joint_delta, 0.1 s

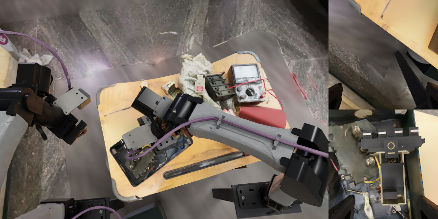R joints 55 107 83 -50 -15 -57, 199 52 119, -6 37 -93, 92 39 10, 63. L joints -4 81 68 -70 6 39, 258 276 159, 11 -11 -99, -69 -72 0, 89. Camera 53 21 798, 33 -3 -95, -9 -100 0

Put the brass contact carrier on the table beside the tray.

R503504500517500513501 L500500500500500500501
